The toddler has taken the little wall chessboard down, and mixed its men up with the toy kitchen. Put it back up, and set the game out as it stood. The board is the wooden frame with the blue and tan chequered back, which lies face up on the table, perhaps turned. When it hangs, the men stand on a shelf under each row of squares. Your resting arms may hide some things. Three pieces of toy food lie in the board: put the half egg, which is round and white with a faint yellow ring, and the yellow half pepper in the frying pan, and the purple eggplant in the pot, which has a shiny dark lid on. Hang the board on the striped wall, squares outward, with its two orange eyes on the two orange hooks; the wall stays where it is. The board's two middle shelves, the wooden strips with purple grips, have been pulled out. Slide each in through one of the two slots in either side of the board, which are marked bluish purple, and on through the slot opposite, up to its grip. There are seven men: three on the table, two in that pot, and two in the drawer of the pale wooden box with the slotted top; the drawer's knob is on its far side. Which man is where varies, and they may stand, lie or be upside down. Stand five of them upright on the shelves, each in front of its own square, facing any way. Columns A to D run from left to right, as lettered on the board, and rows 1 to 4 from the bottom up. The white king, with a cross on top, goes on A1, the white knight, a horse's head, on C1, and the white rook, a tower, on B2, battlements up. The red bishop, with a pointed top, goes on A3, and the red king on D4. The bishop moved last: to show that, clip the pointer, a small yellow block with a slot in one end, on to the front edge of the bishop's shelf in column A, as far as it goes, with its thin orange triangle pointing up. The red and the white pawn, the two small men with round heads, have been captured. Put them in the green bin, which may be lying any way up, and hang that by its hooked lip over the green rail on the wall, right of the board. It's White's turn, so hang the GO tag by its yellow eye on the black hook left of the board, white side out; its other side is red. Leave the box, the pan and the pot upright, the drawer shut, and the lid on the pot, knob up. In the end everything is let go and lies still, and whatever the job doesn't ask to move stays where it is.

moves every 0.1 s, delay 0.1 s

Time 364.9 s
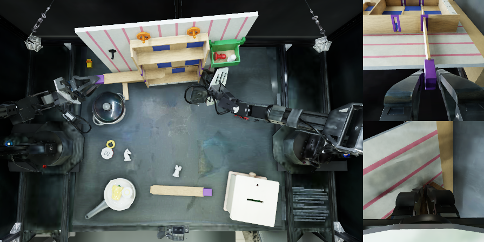C584 R523692317450549571483575436000 L439680305594504534498600492013

L519500502
L519500503
L519500503
L519499504
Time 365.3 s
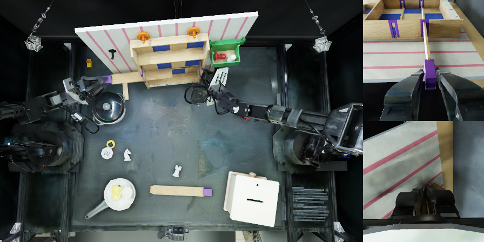C584 R523692317450549571483575436000 L446680304594505535498600491013

L519499505
L520498505
L520498505
L520499505
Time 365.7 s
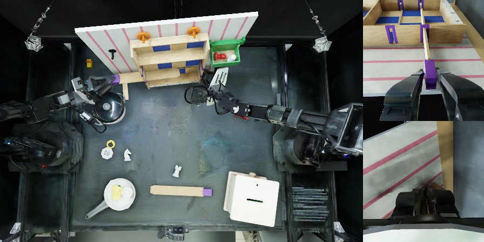C584 R523692317450549571483575436000 L452680305594505535498600491013

L521498505
L520498505
L514498504
L513498503
